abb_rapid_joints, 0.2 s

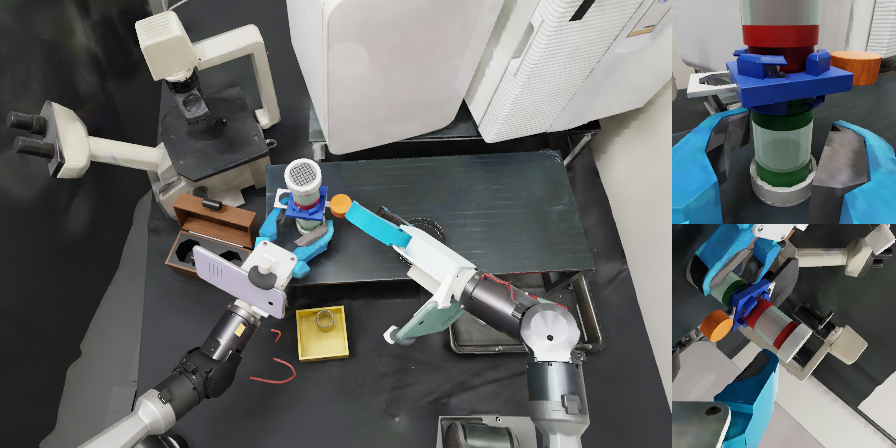R joints -5 58 -50 67 56 -68, 340 -107 291, 66 68 -33, -24 60 76, 76. L joints -44 78 -35 -25 -33 157, 390 -10 196, 84 -55 -5, -55 -84 0, 55. Camera 57 -44 910, 40 -2 -92, -5 -100 0
T_ROB_R: MoveAbsJ [-5.5,57.9,-50.0,66.6,55.6,-67.7], vmax, fine, tool0;
T_ROB_R: g_MoveTo 75.8;
T_ROB_L: MoveAbsJ [-44.3,77.8,-35.0,-24.7,-33.4,157.2], vmax, fine, tool0;
T_ROB_L: g_MoveTo 55.1;

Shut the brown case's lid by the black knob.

T_ROB_R: g_MoveTo 76.4;
T_ROB_L: MoveAbsJ [-45.3,73.3,-32.7,-28.4,-31.1,160.7], vmax, fine, tool0;
T_ROB_L: g_MoveTo 56.0;
